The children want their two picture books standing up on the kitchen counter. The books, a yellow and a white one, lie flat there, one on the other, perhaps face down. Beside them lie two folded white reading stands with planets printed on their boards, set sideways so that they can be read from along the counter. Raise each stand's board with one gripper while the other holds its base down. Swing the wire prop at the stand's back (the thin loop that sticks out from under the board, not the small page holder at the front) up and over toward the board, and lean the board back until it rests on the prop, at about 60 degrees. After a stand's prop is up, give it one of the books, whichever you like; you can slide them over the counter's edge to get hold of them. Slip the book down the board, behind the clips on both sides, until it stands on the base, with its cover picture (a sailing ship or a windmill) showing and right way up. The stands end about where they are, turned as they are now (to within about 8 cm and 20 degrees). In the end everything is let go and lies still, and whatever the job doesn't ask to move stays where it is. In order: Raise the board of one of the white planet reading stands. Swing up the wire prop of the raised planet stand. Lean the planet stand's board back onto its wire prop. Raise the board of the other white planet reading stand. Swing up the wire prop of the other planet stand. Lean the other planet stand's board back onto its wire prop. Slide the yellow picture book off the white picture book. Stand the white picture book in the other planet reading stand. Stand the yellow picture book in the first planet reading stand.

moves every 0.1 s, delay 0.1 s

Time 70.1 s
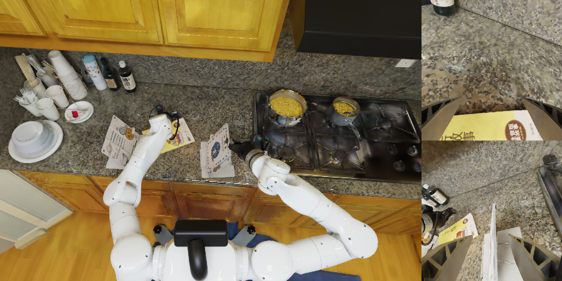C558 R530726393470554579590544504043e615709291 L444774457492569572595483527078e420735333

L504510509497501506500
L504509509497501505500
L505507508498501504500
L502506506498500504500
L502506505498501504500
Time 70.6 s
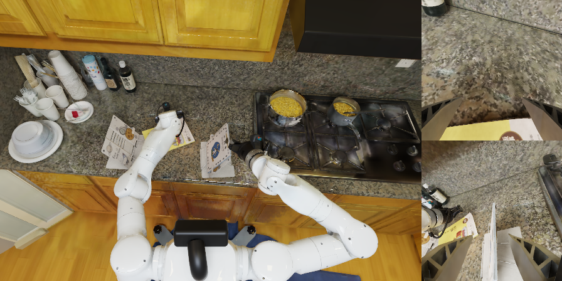C558 R530726393470554579590544504043e615709291 L447778462486571569596493526078e430731339

L502505505499501503500
L501505505499500503500
L502504505498500503500
L502503503
L498501501
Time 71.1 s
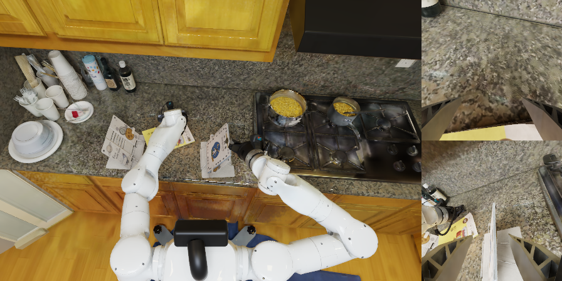C558 R530726393470554579590544504043e615709291 L449780465483572567597499525078e437728341

L498501500
hold
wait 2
L500510499
L501519497
L502520492
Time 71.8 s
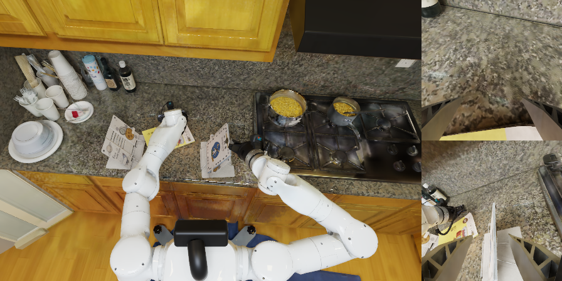C558 R530726392470554579590544504043e615709291 L449782465483572567597499525078e437728341

L504514489
L510506486
L516502483500501500500
L522502481500503499500
L524503481500503499500
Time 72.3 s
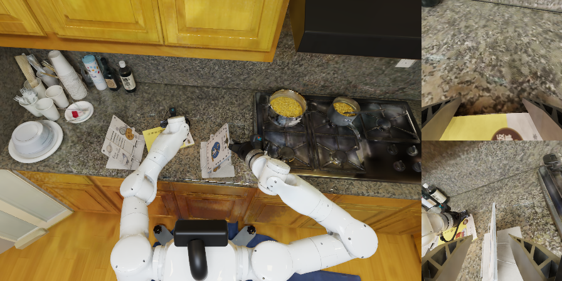C558 R530726392470554579590544504043e615709291 L453786459482572567597500525078e434734338

L521503479
L521503478499503499500
L518504474500504499500
L516504470500503499500
L513504467500503499500
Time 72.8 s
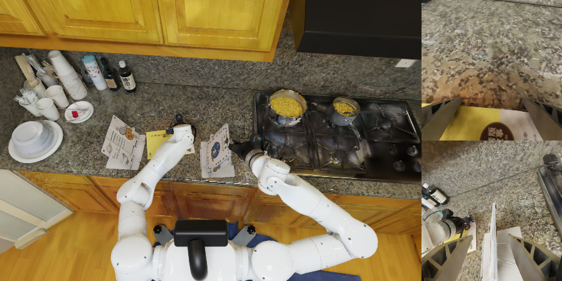C558 R530726392470554579590544504043e615709291 L461786448485571568598500521078e429741334

L510504465501503500500
L506504464501503500500
L505504463501503499500
L503504463501501499500e485518479
L502505463501501500500e487516479
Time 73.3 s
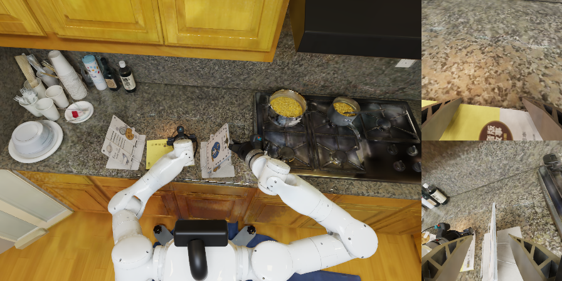C558 R530726392470554579590544504043e615709291 L464785431487569571598500517078e420749325

L502505463
L499506463501500500500
L500506463
L500507463501501500500
L502507472
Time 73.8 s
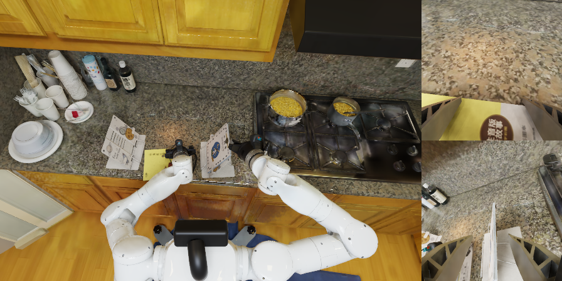C558 R530726392470554579590544504043e615709291 L464785414487566574598499518078e413754316

L501507480
L501506489
L501505494
L500491499
L500477503
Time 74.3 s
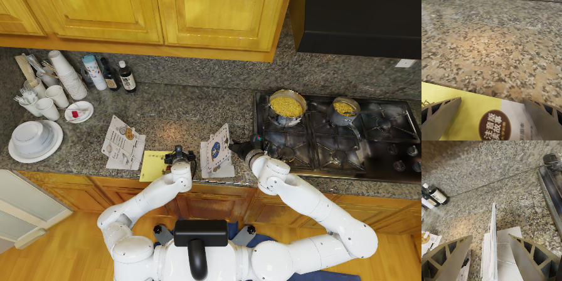C558 R530726392470554579590544504043e615709291 L464785409488566574599499517078e410754313

L499475505501497493500
L494480504502495487500
L497492498500495483500e481491489
L494492498501494482500e480490487
L494492497501495483494
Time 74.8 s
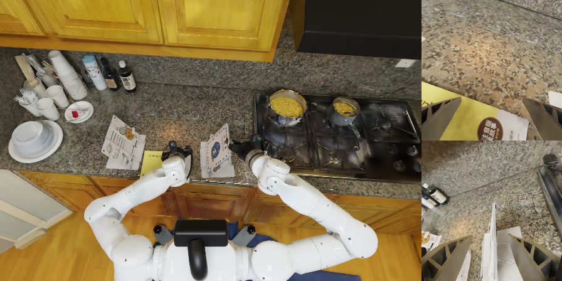C558 R530726392470554579590544504043e615709291 L463777409497568574595479523078e401743316

L494493495501495483494
L494494493501495482494
L494494492501495482500
L493493490501495482500
L493494488502496482500
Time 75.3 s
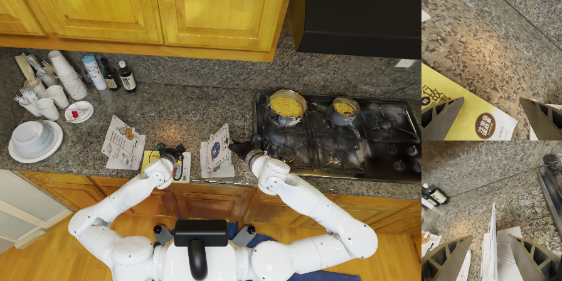C558 R530726392470554579590544504043e615709291 L460773406512565575581450530070e391740304

L491495486503496483495
L490496484502496483495
L490496480503496483494
L488496478504496484500
L489499473504496484494
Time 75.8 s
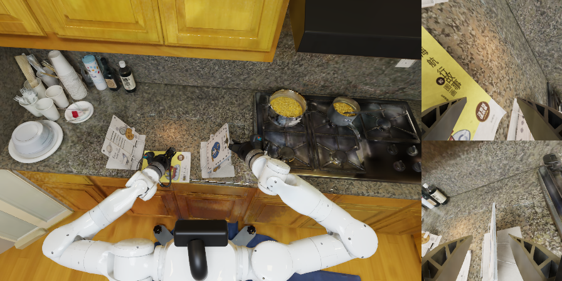C558 R530726392470554579590544504043e615709291 L456770399526554580557424532063e380729286

L487499471504496484495
L487502467505496486493
L485505465505496487495
L491510471501498491500
L489510472502496494494
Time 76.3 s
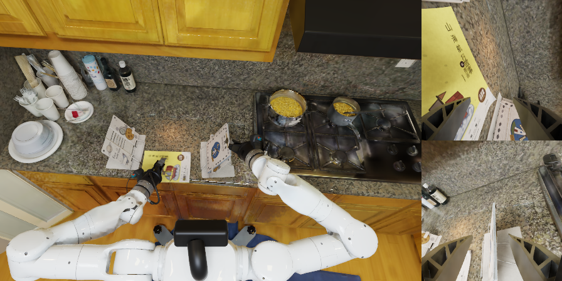C558 R530726392470554579590544504043e615709291 L450768385533536587531409526054e376697276

L488505469505495492494
L487511464503496491500
L485512466504495492500
L485513466504493493500
L485514465504493494500
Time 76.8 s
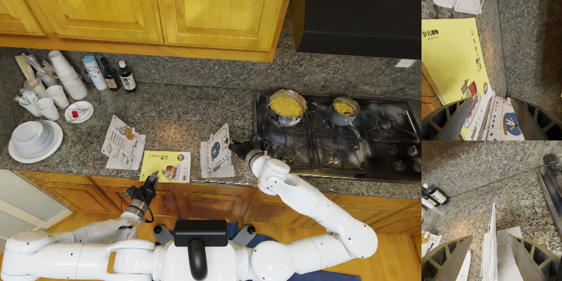C558 R530726392470554579590544504043e615709291 L444770370530521593516403517048e377692275

L484516466505492495500
L483519468505491496500
L485519471505491496500
L485522482505489497500
L486523490505488498500
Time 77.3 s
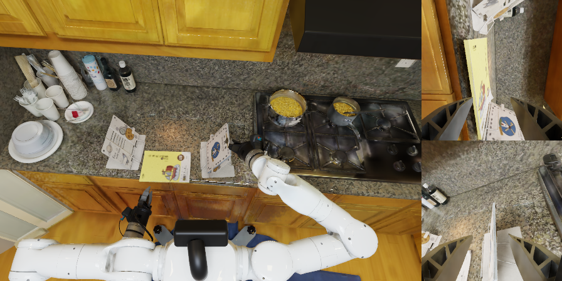C558 R530726392470554579590544504043e615709291 L436776355516507598505400506048e375706274

L490518494504491498500
L494514502502494499500
L496510508501495499500
L498506510501496499500
L498504508501497500500
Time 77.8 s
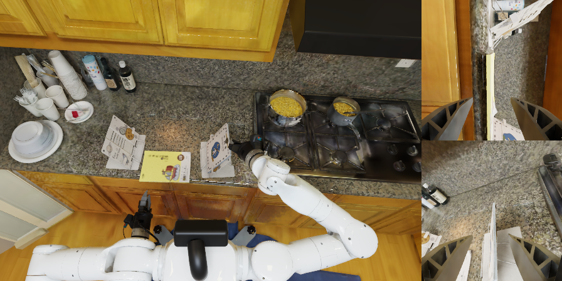C558 R530726392470554579590544504043e615709291 L432783355503502600501400502048e376723272

L498504507501497500500
L498504507501497499500
L498503507501497499500e504513491
L498504506501497500500e504512489
L497503504
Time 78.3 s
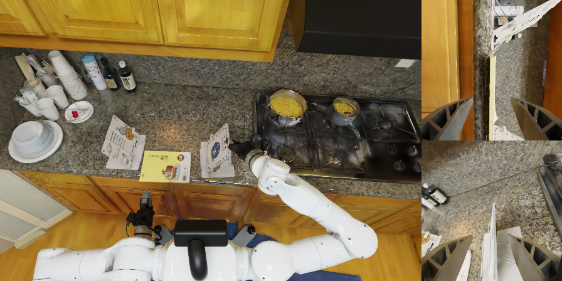C558 R530726392470554579590544504043e615709291 L432785358498500600500400500048e378728271

L498501502
hold
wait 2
L492501509500505500490
L483501518500510500490
L479499523501510501489
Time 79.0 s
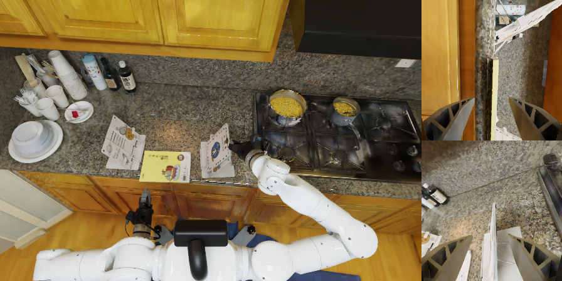C558 R530726392470554579590544504043e615709291 L429786361502500600499400500041e378727271

L483498522501509501493
L490498514501505501500
L496498512
L501499514
L501498511
